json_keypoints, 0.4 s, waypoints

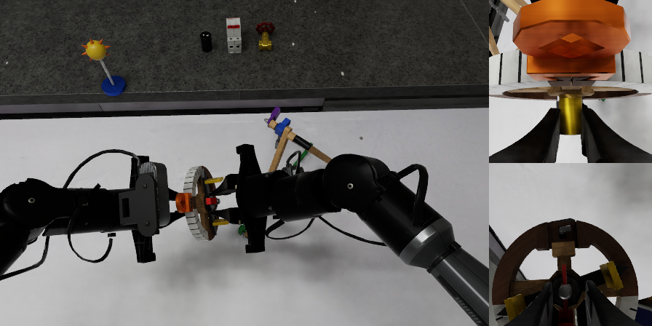R 288 8 219, 18 69 -70, -95 -5 -29, 21. L 292 66 208, 29 -71 -64, -94 -6 -35, 16. Camera 91 -23 710, 48 -2 -88, -5 -100 0
{"right": {"points": [266.5, -75.0, 302.9, 307.2, 9.4, 225.3, 268.3, 7.3, 213.3]}, "left": {"points": [257.8, 151.3, 284.9, 275.3, 64.8, 201.7, 308.7, 67.0, 214.0]}}

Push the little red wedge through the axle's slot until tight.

{"right": {"points": [252.3, -95.2, 338.4, 294.9, -9.2, 263.4, 257.1, -14.8, 247.1]}, "left": {"points": [259.0, 151.7, 280.5, 282.3, 66.4, 198.7, 301.2, 67.6, 205.3]}}
